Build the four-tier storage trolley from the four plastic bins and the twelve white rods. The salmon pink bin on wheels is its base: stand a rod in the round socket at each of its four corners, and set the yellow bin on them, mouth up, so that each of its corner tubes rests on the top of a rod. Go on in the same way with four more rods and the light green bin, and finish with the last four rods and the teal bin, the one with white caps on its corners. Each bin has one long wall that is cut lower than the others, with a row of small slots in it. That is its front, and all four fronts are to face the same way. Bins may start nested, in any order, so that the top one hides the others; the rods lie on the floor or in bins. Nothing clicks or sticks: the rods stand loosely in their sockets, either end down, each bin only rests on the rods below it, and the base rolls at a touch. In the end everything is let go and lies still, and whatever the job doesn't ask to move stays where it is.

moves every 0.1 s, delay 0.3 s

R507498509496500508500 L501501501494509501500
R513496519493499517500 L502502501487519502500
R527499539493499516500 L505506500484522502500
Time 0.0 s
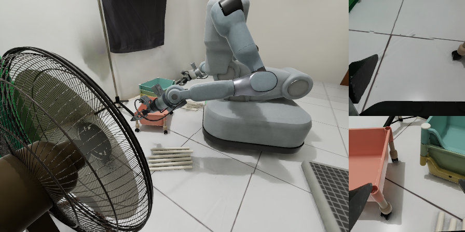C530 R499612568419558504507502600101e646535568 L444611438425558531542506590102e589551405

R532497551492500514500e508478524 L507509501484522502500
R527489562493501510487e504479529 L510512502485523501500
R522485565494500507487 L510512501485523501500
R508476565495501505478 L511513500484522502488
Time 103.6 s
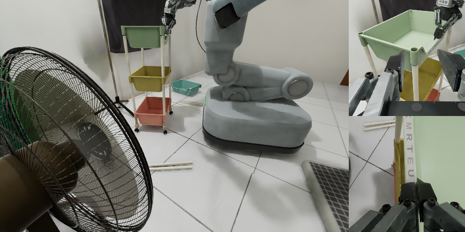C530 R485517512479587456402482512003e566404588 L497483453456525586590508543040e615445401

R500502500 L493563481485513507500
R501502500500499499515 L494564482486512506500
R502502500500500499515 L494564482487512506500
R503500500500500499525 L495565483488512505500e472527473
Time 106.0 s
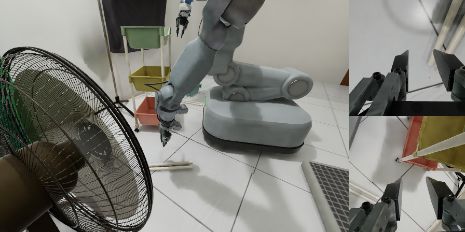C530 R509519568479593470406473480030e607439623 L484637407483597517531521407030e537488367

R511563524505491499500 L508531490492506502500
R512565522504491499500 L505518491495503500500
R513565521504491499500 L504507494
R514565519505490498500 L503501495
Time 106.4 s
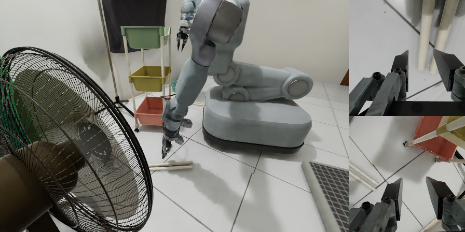C530 R511544581481595476410473465030e606446627 L484653402474596501512504401030e529498370

R514566519505490498500 L503501496
R514566517505490499500 L503501497
R516567517506490499500 L503501497
R516567516506489499500 L502500498
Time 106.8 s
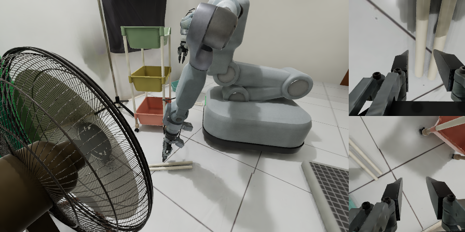C530 R514570591483597482417476449030e600453632 L485656401473596499510501401030e527501371

R516567515506489499500
R516567514507489499500
R517568513508488499500
R518568513508487499500
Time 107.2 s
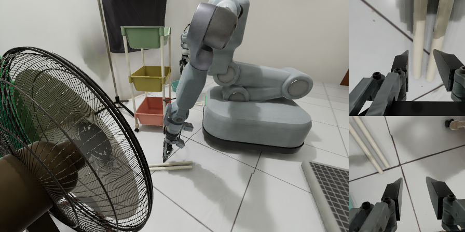C530 R518596598485598489427481434030e594467638 L485656400474596498510501401030e527501371

R519568513508486498500
R519567512508487498500
R518566511508488499500
R517558509505492499500
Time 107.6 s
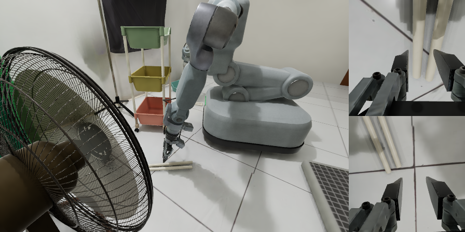C530 R522619603485599497440489421030e593487641 L485656400474596498510501401030e527501371

R516551507502496498500
R511540507
R508532505e505525489
R504517504e505515493
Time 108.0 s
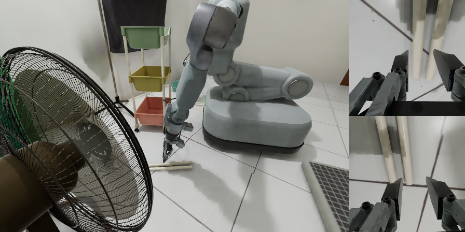C530 R528647607485599505456497410030e594509637 L485656400474596498510501401030e527501371

R503506503
R501501502
hold
hold
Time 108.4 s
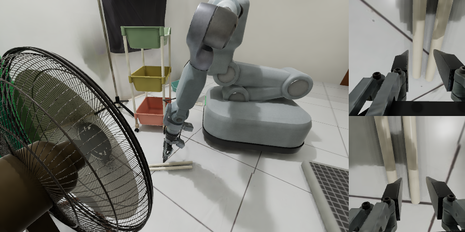C530 R530657608486599505456498410030e596517633 L485656400474596498510501401030e527501371

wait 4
R500508498501497500500 L498508500
R500514497501495500500 L497514500500501500500
R502512495499497500500 L498513500
R501510500 L499511497
R500510501 L500510498
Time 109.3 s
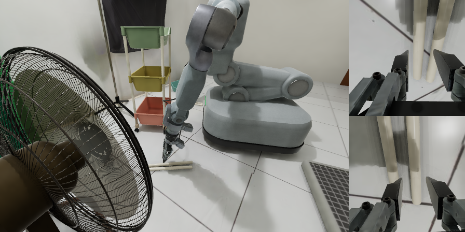C530 R530659608485599506459499409030e596519633 L485657400474596498510501400030e526502371

R500509500 L500510499
R500507500 L500508499
R499507500 L500508499
R500508499 L500508499
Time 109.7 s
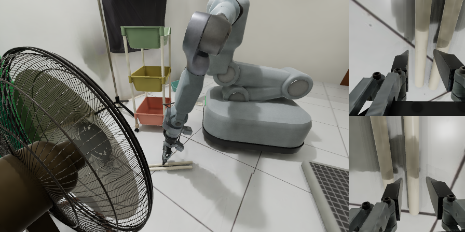C530 R530663608485599505460499408030e595522631 L484662400474596498509501400030e524506373

R500508500 L500508499
R500505500500500500495 L500506499
R500502500500500500495 L500503499
R500500500500500500477 L500502499500500501477
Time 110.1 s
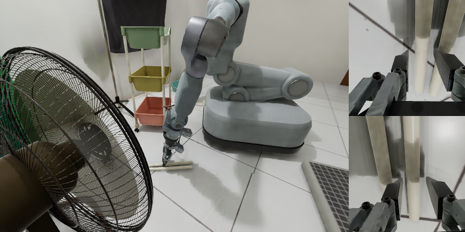C530 R530666608485599505460499408030e595524630 L484664400474597498509501400030e523508374

R500500500500500500479 L500501499500500501477
R499500500500500500486 L501501499500500500484
R499500500500500500492 L500501500500500500493
R500500500500500500492 L500501500500500500493
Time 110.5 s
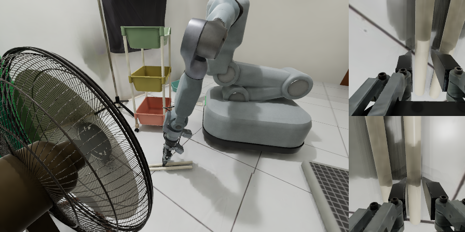C530 R530667608485599505460499408017e595525630 L484666400473596498509501400019e523509375

R501500499500500500492 L500501500500500500493
L500500500
hold
hold
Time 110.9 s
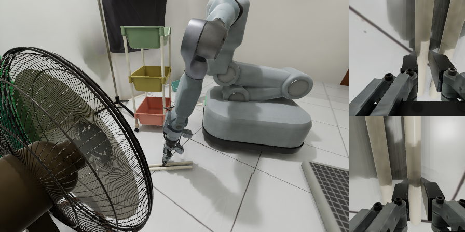C530 R530667608485599505460499408015e595524630 L484666400473596498509501400015e523509375

hold
R498489499497503499490
R496477498494506498490
R488465499490512497490
R485460496485516495490
R478453496484518496490
R473448497484518497490
R471442494484516498490
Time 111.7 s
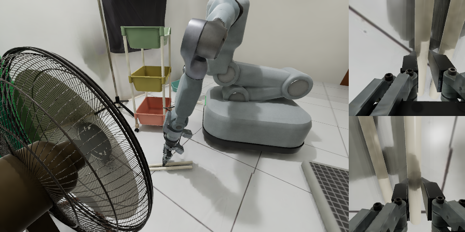C530 R529657605491599493448489415015e595518633 L484666400473596498509501400015e523509375

R470438494485515499490
R469437494487514500490
R471437493488512500490
R472437492488510500490
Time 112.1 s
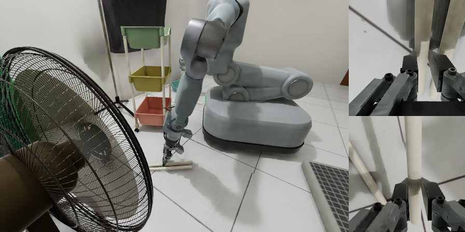C530 R520636601491595471427474437015e594506637 L484666400473596498509501400015e523509375

R472437493489509501490
R473437493490508502490
R474437493491506502490
R474437492491506501490
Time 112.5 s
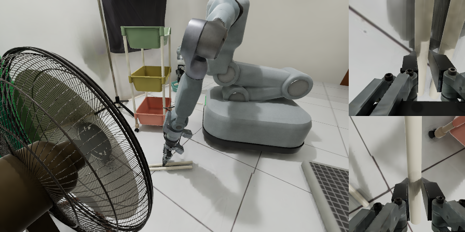C530 R510611597486588455416465458015e593492640 L484666400473596498509501400015e523509375

R473436492491506502490
R474437492491505503490
R475437491491504503490
R474437490491504502490
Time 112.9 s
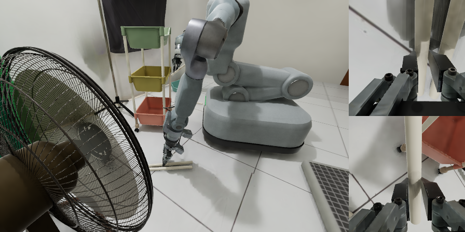C530 R499585593479580444413459473015e593481640 L484666400473596498509501400015e523509375

R473436491491504502490
R472436490491504503490e500502500
R473437489491504504490e499511501
R474438488490503503490
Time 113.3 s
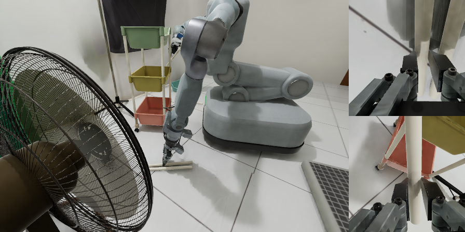C530 R490560588474571435412454486015e593477640 L484666400473596498509501400015e523509375

R473437486489503503490
R471434484488503505490e479558499
R471433483488503505490
R472435479487502504490
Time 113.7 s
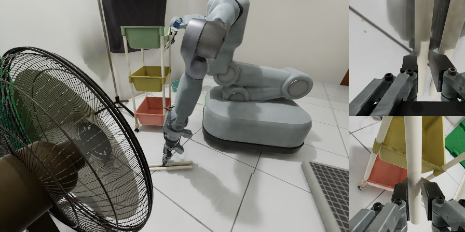C530 R480535582469561427413452497015e591486640 L484666400473596498509501400015e523509375

R472437477486501504490
R473441473484500504490e464516496
R473442470483500504490e465511495
R473451468483500502490
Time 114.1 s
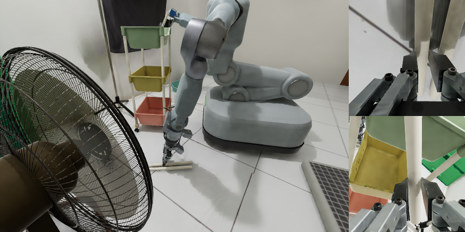C530 R469510574464545418415448509015e580505639 L484666400473596498509501400015e523509375

R475456466483499502490
R479468469489499501490
R482476471494500501490
R487489478e484499496
